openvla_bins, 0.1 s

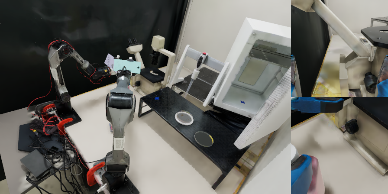R -139 -98 1084, -10 -8 99, 99 8 11, 37. L -126 -219 1280, 70 -26 66, 66 58 -47, 139. Camera 855, 12 -79 -60

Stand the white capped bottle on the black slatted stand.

128 128 128 128 128 128 0 128 128 128 128 128 128 255
